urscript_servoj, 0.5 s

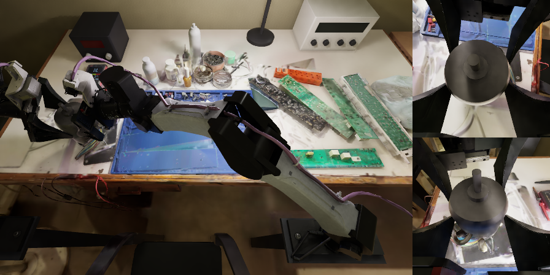R joints 60 155 126 17 -30 -5, 289 230 83, 0 98 -17, 100 0 0, 87. L joints -7 86 46 -22 55 58, 285 272 81, 17 -85 -50, -98 -19 -1, 87. Camera -19 -122 524, 49 1 -87, 1 -100 0
servoj([1.0431, 2.6986, 2.2049, 0.2973, -0.5159, -0.0955]) # right
rq_move(0) # right
servoj([-0.1161, 1.5088, 0.7960, -0.3784, 0.9673, 1.0166]) # left
rq_move(0) # left

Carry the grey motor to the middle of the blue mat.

servoj([1.0691, 2.7616, 2.2871, 0.2635, -0.5135, -0.1029]) # right
servoj([-0.1323, 1.5080, 0.7995, -0.3751, 1.0045, 1.0148]) # left
rq_move(119) # left
